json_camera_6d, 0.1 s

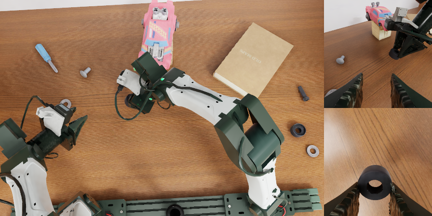R -89 -24 876, -52 20 83, 40 -80 45, 43. L -236 19 766, 54 -58 61, 82 54 -21, 40. Camera 886, -1 -33 -94
{"right": {"position": [-0.089, -0.024, 0.876], "rotation": [-0.755, -0.561, -0.339, 0.396, -0.803, 0.446], "gripper": 0.043}, "left": {"position": [-0.236, 0.019, 0.766], "rotation": [0.204, -0.607, -0.768, 0.817, 0.538, -0.208], "gripper": 0.040}}

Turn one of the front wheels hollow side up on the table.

{"right": {"position": [-0.070, -0.023, 0.848], "rotation": [-0.584, -0.735, -0.344, 0.494, -0.658, 0.569], "gripper": 0.032}, "left": {"position": [-0.236, 0.019, 0.766], "rotation": [0.204, -0.606, -0.769, 0.816, 0.539, -0.209], "gripper": 0.040}}
